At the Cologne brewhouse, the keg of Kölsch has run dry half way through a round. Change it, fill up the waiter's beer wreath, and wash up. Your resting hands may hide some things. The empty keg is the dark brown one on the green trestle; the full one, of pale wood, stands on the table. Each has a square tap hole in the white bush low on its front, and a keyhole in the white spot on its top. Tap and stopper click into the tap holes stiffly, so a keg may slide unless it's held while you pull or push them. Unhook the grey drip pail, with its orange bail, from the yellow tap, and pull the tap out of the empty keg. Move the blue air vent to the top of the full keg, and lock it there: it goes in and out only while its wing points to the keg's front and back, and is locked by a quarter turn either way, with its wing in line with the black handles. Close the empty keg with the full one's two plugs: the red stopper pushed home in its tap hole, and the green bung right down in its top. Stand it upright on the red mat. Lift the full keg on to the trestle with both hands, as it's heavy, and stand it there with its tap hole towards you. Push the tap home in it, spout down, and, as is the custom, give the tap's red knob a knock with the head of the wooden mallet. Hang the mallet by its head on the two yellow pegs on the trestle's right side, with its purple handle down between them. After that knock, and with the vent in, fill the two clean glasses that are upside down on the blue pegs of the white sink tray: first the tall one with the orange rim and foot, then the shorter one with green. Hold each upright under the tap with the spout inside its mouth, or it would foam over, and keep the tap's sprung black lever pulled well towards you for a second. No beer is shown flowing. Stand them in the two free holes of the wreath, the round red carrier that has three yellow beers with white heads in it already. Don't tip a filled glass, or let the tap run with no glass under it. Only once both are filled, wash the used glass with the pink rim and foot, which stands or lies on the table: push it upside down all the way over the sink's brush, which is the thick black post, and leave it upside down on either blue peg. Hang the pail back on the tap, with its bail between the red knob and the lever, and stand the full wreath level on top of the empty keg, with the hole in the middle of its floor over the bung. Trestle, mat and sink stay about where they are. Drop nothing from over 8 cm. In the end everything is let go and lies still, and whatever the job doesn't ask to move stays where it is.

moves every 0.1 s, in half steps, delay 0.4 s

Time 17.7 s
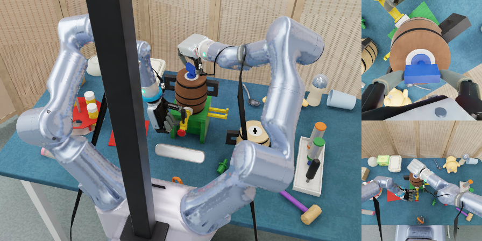C546 R509684485510599512442496581045e555601398 L503721462596526494474597501017e442618438

R498504499500538500500
R498504499498540500500
R497504497498540500500
R495504497499540502500
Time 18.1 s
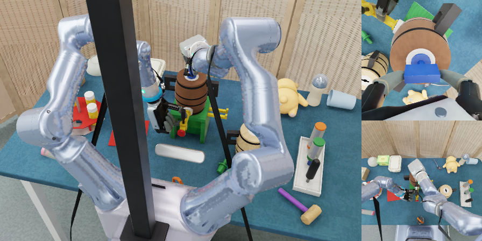C546 R509684485513599509467496594045e532596395 L503721462596526494474597501017e442618438

R493504497500540502500
R493506497501544504500
R495506497499544506500
R497508497499526504500 L498502492
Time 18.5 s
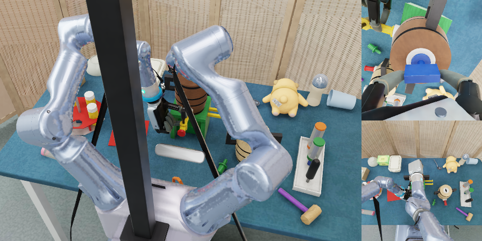C546 R509684485516599505494496600045e510599390 L503721462596526494474597501017e442618438

R497510495499510504500 L496502482
R497510495 L491502469
R497508497 L487502456
R495492497 L486502450
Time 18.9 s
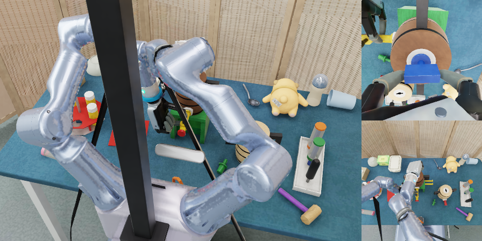C546 R509684485517599500520496598045e503606391 L504721461596526494474597501017e442617438

R495478497 L486500460
R496470499 L487500472
R497476503 L493500487
R497480503 L496502499
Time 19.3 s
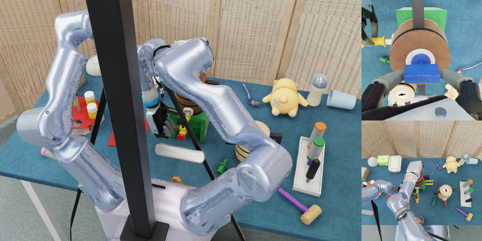C546 R509684485517599500523496597045e503607391 L503721455597525494475597501017e441614437

R497482503 L497502503
R497478503 L495502503
R497480503 L495502503
R497482503 L495502503
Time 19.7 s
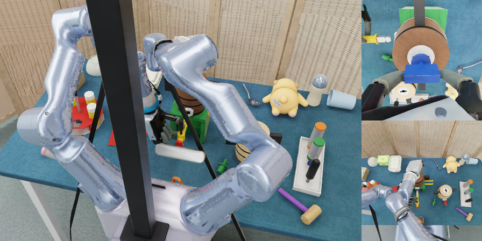C546 R509680484517599499523497597045e505604391 L501721449596526494474597500017e440611435

R497482503
R496484501
R497488503
R497494503
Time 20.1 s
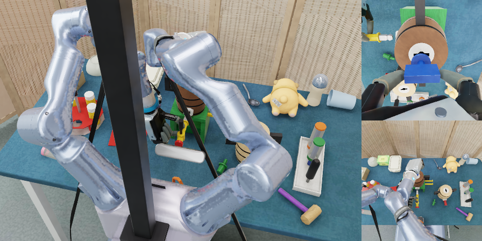C546 R509677484516599499523497597045e507603391 L501721450596526494474597501017e440611435

R498496500
hold
R498496500
R496498501
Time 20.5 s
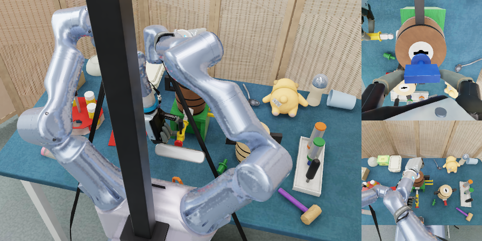C546 R509675485516599499523497597045e507602390 L501721450596526494474597501017e440611435

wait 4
R521490487499498494500 L473508498513510493500
R543480471497496488500 L446518498524520488500
R557480464495494489500 L430522500528520489500
R559486463496494491500 L433518504530520489500
R561500463496494491500 L433518504531520491500
R560508465496494491500 L431518504531518493500
R558518468495494495500 L433516504534518496500
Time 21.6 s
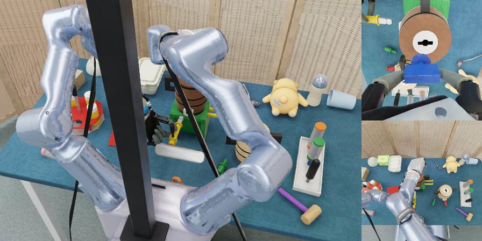C546 R512674482519598498522498598045e509599388 L495723449597523488478597511017e435611436

R559524470497494497500 L431518502534520498500
R557534470497494497500 L435516503533520502500
R557540470495494497500 L435516505534516504500
R553544473496494499500 L439516504534516506500
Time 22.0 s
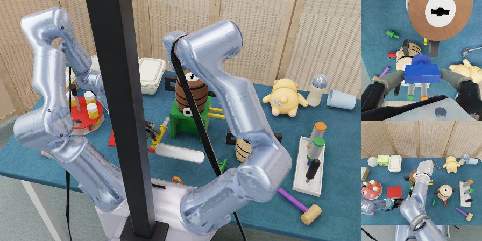C546 R525674474524597496517500598045e515592384 L480727449595521477489592538017e421614438

R555544472498494499500 L439518502534516506500
R553546473498494499500 L443518501533516509500
R550548476498494500500 L445518501533514511500
R548550476500496502500 L449518502534512513500
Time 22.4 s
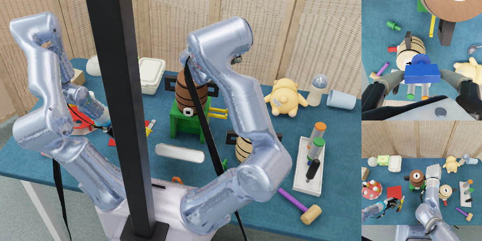C546 R535681468523597496514501599045e519590384 L466731450590530470494579560017e415618438

R547550474500496502500 L449518502534510514500
R545550475500496502500 L451518503533510517500
R547552474500498502500 L453520503531508517500
R547552472503498503500 L458520504531506519500
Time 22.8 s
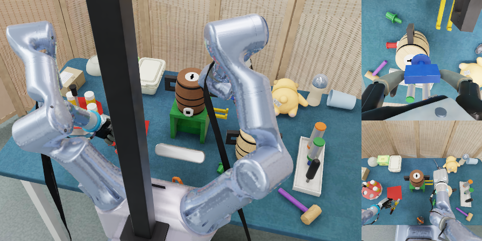C546 R545690464522598497511501599045e528591390 L454734450584545468497562579017e410625439

R546552469503496503500 L458522504532504521500
R546552469503496503500 L462522505532502521500
R550550468505498503500 L464524504530502522500
R532532478 L468524504530500524500
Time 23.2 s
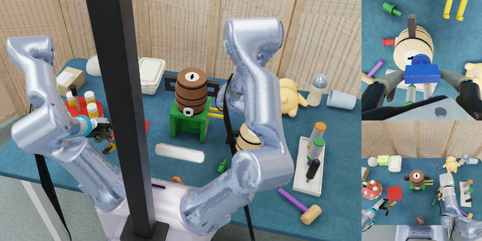C546 R554699459518598499510499599045e538598398 L444738451574562474498541591017e407635440

R511514487 L472524505530498524500
L477524506528496524500
L477524506529496526500
L481524507527496526500
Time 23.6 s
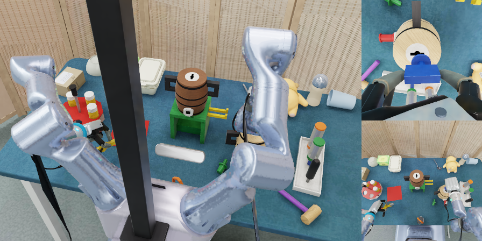C546 R563708454515599503509496600045e548607405 L436743452561578488496518598017e404650438

L484526504526494525500
L492516502515496513500e495546470
L494516499513494513500e493540469
L494514508516494517500
